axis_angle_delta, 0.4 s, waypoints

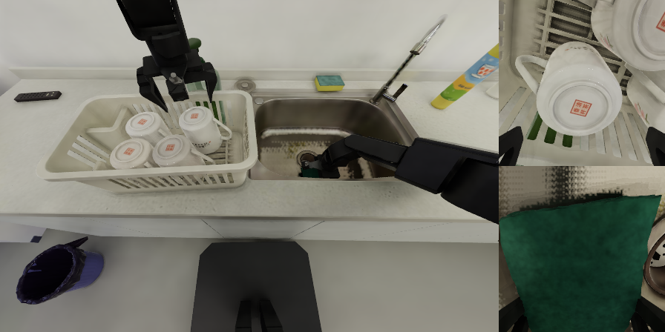R 526 -284 -202, 1 2 -100, 100 -2 1, 74. L 540 163 169, 0 1 -100, -31 95 1, 100. Base. Camera 220 24 413, 51 -1 -86, -2 -100 0

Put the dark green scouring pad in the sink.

right position: -0.4 -0.3 -0.5; rotation: -0.80 0.52 -0.29 0.9; gripper: 8.8
left position: 0.1 -0.7 -2.5; rotation: -0.13 0.00 0.99 6.4; gripper: 10.0
base: 0.0 0.0 0.1
